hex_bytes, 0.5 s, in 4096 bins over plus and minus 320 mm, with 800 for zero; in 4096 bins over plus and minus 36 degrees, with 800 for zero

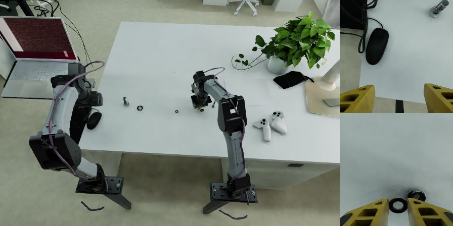R 178 899 638, -2 100 9, 97 0 25, 18. L -354 711 519, -4 94 32, 99 0 12, 50. Camera 935, 1 83 55, 100 -1 0

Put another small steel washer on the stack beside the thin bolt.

7F384B7FD7FB80D85CDC080080080080080080076E
